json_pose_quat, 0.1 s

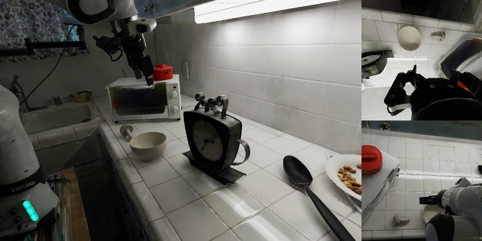R 431 15 247, 20 16 -97, -6 99 15, 88. Camera 170 -694 381, 45 81 -37, 86 -51 -8
{"arm": {"position": [0.431, 0.015, 0.247], "rotation": [0.104, -0.021, 0.991, 0.076], "gripper": 0.088}}

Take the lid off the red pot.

{"arm": {"position": [0.475, 0.087, 0.267], "rotation": [0.170, -0.027, 0.983, 0.067]}}
